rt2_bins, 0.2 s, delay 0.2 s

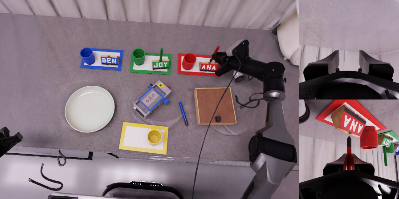R 602 -275 105, 61 61 -51, -70 71 0, 10. L 232 425 191, 67 36 -64, -48 88 0, 35. Camera 152 -26 762, 35 1 -94, 5 -100 1

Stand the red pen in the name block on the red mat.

0 128 128 125 128 128 128 255 128 128 128 128 128 128 147
